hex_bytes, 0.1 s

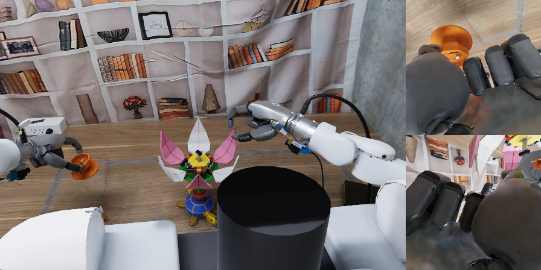R 78 520 726, -72 68 13, 23 41 -88, 23, tips -31 -156 226, -28 -184 226, -7 -148 128, 12 -151 122, 32 -151 116. L -348 611 699, 38 91 16, -37 0 93, 51, tips -47 139 233, -48 202 233, -12 147 136, 10 150 133, 29 151 125. Camera 813, 0 59 81, 100 0 0

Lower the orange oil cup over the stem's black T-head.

800800800800800800BFF80080080080080080080080080080080080080080080074281F7EC80A7EB82DF20800800800800800800800800800800800800800800800
